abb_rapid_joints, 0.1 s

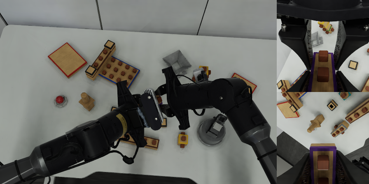R joints 28 90 -82 31 61 75, 298 -39 283, 18 61 -77, -79 -38 -49, 31. L joints -58 84 -72 28 39 4, 277 -13 297, 61 -45 -65, -79 -37 -49, 31. Camera 28 -14 943, 40 4 -92, 9 -100 0
T_ROB_R: MoveAbsJ [27.5,90.1,-81.8,30.8,61.4,75.3], vmax, fine, tool0;
T_ROB_R: g_MoveTo 30.9;
T_ROB_L: MoveAbsJ [-58.4,83.7,-72.5,28.3,39.1,3.6], vmax, fine, tool0;
T_ROB_L: g_MoveTo 31.1;

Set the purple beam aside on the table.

T_ROB_R: MoveAbsJ [22.4,85.8,-84.8,27.3,65.2,70.8], vmax, fine, tool0;
T_ROB_R: g_MoveTo 0.0;
T_ROB_L: MoveAbsJ [-57.1,83.7,-71.0,28.5,43.3,3.3], vmax, fine, tool0;
T_ROB_L: g_MoveTo 0.0;
